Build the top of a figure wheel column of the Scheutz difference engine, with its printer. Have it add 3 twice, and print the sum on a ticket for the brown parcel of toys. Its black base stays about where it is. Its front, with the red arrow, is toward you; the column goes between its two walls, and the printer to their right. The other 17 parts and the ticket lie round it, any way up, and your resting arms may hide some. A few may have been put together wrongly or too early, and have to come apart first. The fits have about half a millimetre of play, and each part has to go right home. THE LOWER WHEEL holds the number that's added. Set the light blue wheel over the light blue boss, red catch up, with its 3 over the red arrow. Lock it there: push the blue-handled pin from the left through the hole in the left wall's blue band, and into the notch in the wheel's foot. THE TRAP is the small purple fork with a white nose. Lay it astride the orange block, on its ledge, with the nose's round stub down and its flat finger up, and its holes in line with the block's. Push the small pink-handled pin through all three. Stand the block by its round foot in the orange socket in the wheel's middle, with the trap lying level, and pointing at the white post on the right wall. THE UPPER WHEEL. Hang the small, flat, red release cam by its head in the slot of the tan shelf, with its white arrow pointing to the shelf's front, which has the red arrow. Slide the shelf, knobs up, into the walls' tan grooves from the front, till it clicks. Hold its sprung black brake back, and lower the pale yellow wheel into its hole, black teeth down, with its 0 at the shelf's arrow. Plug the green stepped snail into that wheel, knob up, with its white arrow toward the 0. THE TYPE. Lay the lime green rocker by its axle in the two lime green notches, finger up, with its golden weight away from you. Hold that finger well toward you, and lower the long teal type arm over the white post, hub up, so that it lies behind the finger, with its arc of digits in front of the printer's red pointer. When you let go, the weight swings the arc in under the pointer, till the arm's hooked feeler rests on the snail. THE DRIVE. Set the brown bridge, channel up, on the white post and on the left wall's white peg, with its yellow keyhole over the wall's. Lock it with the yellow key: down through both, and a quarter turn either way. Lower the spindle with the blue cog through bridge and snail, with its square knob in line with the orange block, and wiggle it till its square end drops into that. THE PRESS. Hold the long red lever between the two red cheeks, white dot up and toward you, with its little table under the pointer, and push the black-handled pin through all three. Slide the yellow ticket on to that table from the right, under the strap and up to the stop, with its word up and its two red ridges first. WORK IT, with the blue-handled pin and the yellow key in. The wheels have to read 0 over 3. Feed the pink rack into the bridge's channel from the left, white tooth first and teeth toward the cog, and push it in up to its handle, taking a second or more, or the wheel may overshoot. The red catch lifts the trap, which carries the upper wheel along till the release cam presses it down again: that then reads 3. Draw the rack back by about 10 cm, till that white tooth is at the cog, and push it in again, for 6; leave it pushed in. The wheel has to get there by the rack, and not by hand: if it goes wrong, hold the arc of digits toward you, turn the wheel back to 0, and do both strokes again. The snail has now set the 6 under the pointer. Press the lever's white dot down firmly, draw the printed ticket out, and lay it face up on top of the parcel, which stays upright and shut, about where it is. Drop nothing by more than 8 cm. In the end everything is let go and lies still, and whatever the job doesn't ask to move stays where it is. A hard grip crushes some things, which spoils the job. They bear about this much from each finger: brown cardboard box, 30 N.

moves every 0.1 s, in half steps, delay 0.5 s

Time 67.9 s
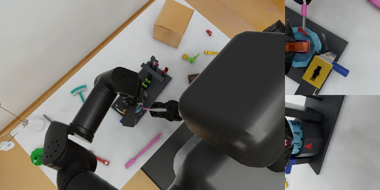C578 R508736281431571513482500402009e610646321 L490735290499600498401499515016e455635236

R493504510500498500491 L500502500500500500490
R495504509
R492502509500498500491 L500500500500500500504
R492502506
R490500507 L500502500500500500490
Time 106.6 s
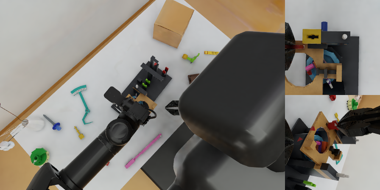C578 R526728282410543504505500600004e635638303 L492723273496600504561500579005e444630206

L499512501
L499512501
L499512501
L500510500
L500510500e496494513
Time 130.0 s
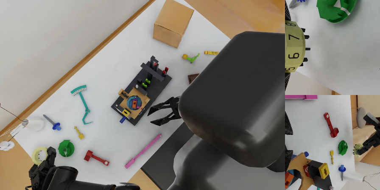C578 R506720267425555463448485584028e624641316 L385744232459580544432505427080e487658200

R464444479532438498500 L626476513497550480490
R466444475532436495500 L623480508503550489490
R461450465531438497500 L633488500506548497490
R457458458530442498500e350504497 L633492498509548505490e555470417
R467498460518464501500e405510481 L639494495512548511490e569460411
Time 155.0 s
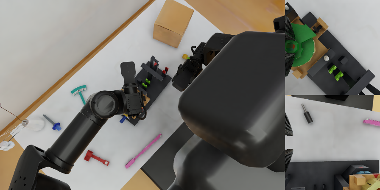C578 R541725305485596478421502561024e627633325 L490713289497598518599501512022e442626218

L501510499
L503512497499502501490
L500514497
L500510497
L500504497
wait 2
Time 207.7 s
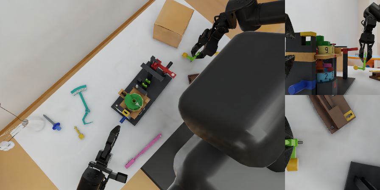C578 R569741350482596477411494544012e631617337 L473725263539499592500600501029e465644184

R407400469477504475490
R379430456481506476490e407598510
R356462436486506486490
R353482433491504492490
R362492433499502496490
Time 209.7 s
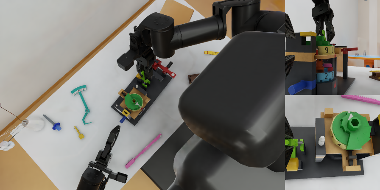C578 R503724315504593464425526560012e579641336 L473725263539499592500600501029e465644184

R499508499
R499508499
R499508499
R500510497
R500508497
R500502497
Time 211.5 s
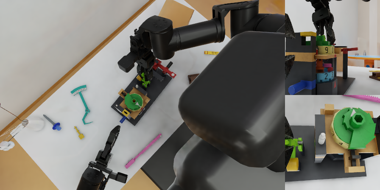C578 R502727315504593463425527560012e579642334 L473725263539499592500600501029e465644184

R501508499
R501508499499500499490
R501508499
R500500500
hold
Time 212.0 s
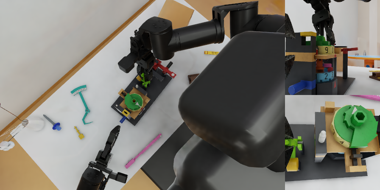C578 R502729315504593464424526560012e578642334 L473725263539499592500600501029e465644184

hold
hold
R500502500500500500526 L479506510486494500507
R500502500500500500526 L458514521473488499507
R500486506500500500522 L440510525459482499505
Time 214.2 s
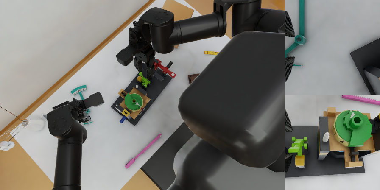C578 R502720319504593463425527560037e579640337 L430743283500600505543504410035e454640201

hold
hold
hold
L501514501
L501530501
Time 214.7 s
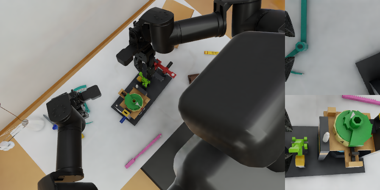C578 R502720319504593463425527560037e579640337 L428747283500600500545500410035e455642212

L501524499
L500520497
L499520501
L501522499
L500518500
L499514499
L500510500
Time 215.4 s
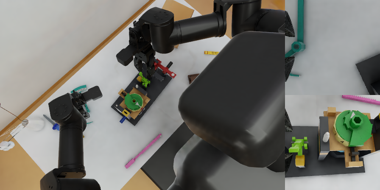C578 R502720319504593463425527560037e579640337 L428751283500600501544501410035e457643214

L500510500
L500512500
L500512500
L499508499499500501471
L500502500500500500471
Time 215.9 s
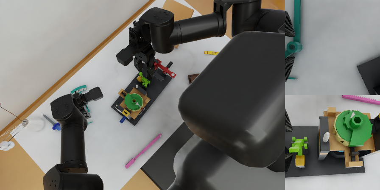C578 R502720319504593463425527560037e579640337 L428756283500600500544501410035e458643217

L500500500500500500479
L500500500500500500487
L499500499500500500487
L499500499500500500487
hold
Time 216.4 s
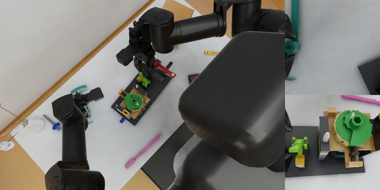C578 R502720319504593463425527560037e579640337 L428758283499600500544500410020e459644219

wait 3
R514492511509488503488 L500476500
R530484523516478507488 L500450500
R543478533527464509491 L500420503500522500490
R550476540534452511500 L503400503501544499490
R549476536536446512500 L506400506501558501490
R549476539538446512500 L513408504501564501490
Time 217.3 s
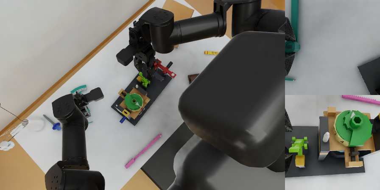C578 R503720320504594465423525558035e581638339 L428756283499600500544500410020e457642217

R546478533540444513500 L528420502501566501490
R544478532540444513500 L530426501501564501490
R527482507538444512500 L538432501500566500490
R510484484538446512500 L537434502501566501490
R489494459537444513500 L541434503501566501490e486480503
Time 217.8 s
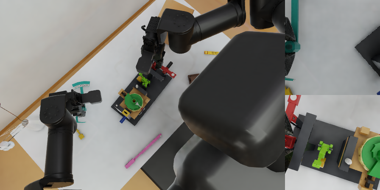C578 R513713329501600496403502524026e592631345 L431734283500600500506500400020e449635207

R479502452536444512500 L544434501500566503490e489484512
R471508444536444512500e494528480 L550432506501562501490
R465508444537444513500e493530479 L552428506501560501490
R466518437533448509500 L543458505500546500490
R462520436533450509500 L531486505500534500490
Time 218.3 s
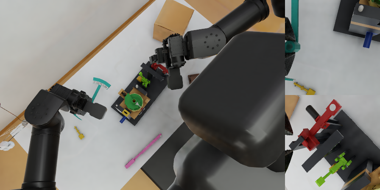C578 R516708331480593530405489471026e601625348 L441717282501600499447500415020e442626205

R460528461521464507500 L516500501500518500490
R464540488509480503500 L503500503
R476520505506494503500
R494506497
R500502494
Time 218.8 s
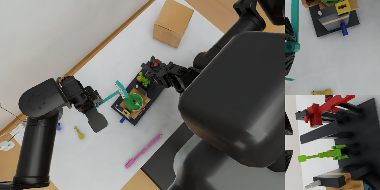C578 R505709319451575544432498427026e598630345 L453705282500600499414500448020e439623208

R503502494
R503502494
R503502494
R501502496
hold
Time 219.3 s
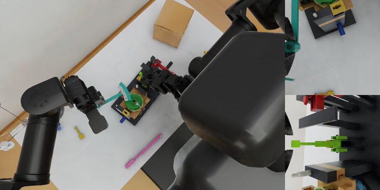C578 R500714318447573543438501422026e594633343 L453705282500600499413500450020e439622209

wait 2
R492508503
R485518507497498500500
R483520512
R483516517
R479516516
R485512513
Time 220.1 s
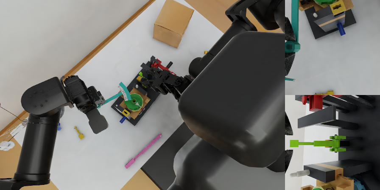C578 R500715318447573543438501422026e594633343 L453705282500600499413500450020e439623209

R492502509501502501481
R494498506501500501481
R496498504500500500486
R497498503500500500494
R497498503500500500494
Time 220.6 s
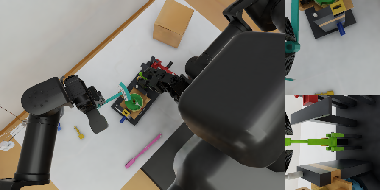C578 R497720320446574541439500421026e592634342 L453705282500600499413500450020e439623209

R499498504500500500494
R507494496506500506490
R515490490510500513490
R522492483510500515490
R521498484507500510490
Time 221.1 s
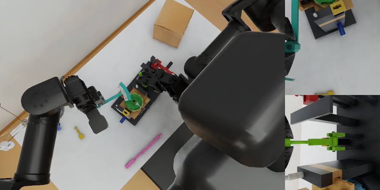C578 R497720320446573542438500421014e592635342 L453705282500600499413500450020e439623209

R525504480506502508490
R528504480509502511490
R529506475509500511490
R529508475506500508490
R525512480503500503490
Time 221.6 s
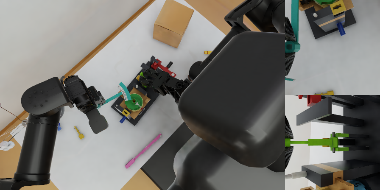C578 R499717319439564547439500421014e595637339 L453705282500600499413500450020e439623209

R524514481503500503490
R525514480504500504490
R526516478504498504490
R525518480504498504490
R521516481504500504490
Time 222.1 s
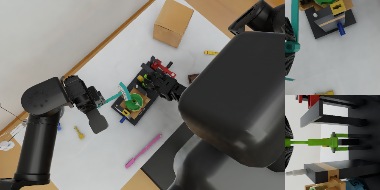C578 R503715316433552553438499422014e598641334 L453705282500600499413500450020e439623209

R514506486504502504490
R512504487504500504490
R511504491
R510506493500500503490
R507504493501502504490
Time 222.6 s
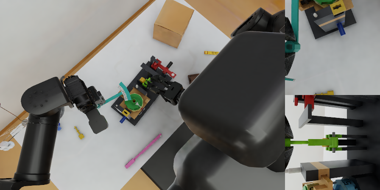C578 R506717313430546555439500421014e599643331 L453705282500600499413500450020e439623209

R508504491503500506490
R508504491
R510506493503500503490
R508504491504500504490e508510480
R510506490503502506490
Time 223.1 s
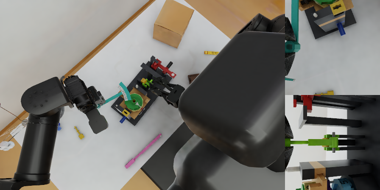C578 R508718311428542556439500421014e600645328 L453705282500600499413500450020e439623209

R510506493
R508504491501500504490
R506502494503500506490
R506504494
R504500496
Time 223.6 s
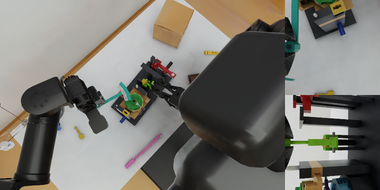C578 R510719310426536557439500421014e601647324 L453705282500600499413500450020e439623209

hold
hold
hold
L523494514
L544490526
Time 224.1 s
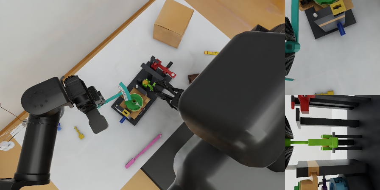C578 R512720309426534558439500421014e601649322 L453705282500600499413500450020e440623210

L581490542
L600492552
L619496559
L621500561
L619504559
L611506554
L573524534e525504549
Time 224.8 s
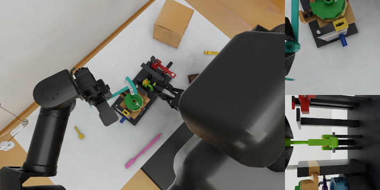C578 R512720309426534558438500421014e601649321 L466702291499600500414499449020e443626217

L541542515e510496530
L506530503
L504510499
hold
hold
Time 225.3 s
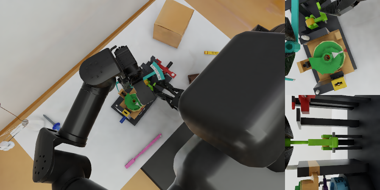C578 R512720309426534558438500421014e601649321 L493704305501600500413501450020e452633232

hold
L500506500501498501490
L497510503
L500510500501500501490
L500512500
L504514499e493488507
L503512497e492486509
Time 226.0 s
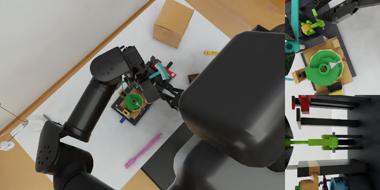C578 R512720309426534558438500421014e601649321 L493708306499600500414500450020e453633235

L494510497
L497512497
L497512497
L499506499
hold
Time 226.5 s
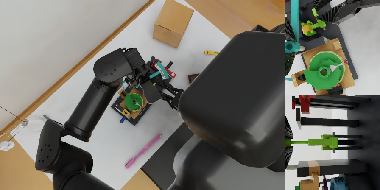C578 R512720309426534558438500421014e601649321 L494710307499600501414500450020e453632236

hold
hold
L501502499500502500490
L501502499499504499490
L501504499
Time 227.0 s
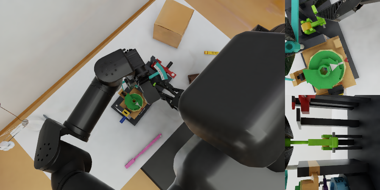C578 R512720309426534558438500421014e601649321 L493712306499600501414499450020e453632236

L501504501
L501506499
L501506499
L501506499
L501506499
L501508499
L501508499
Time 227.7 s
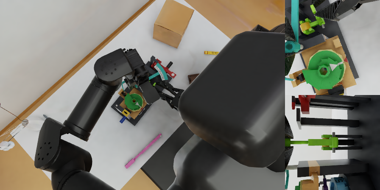C578 R512720309426534558438500421014e601649321 L494713306499600501413500451020e453631237

L500500500
hold
L500500500
hold
L497500500
